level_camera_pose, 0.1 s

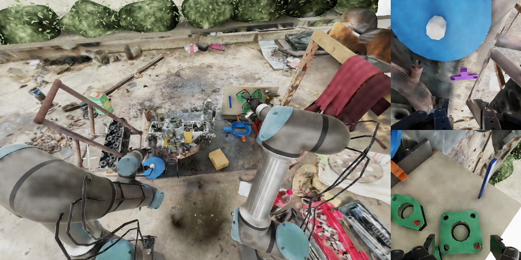R 312 704 828, -22 32 92, -65 -75 11, 79. L -327 831 534, -13 70 70, -97 5 -24, 39. Camera 924, -1 77 63, 100 2 0
R578676457478532592435425511079 L418708383487570570403505476039

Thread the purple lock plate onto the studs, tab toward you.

R578676457478532592435425511078 L418718380479566572404500471039
